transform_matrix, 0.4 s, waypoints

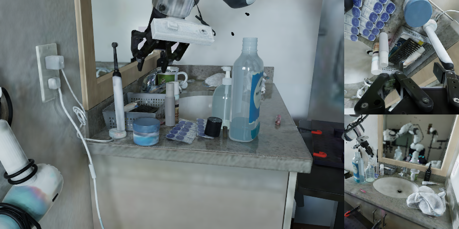R 582 358 185, 42 -31 -85, 74 66 12, 59. Camera 248 1118 315, 33 -90 -29, -94 -35 0
matrix: -0.521 0.745 0.416 0.582 0.688 0.656 -0.312 0.358 -0.506 0.124 -0.854 0.185; gripper: 0.059

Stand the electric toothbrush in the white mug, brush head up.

matrix: -0.569 0.579 0.585 0.629 0.398 0.816 -0.420 0.410 -0.720 -0.006 -0.694 0.163; gripper: 0.060
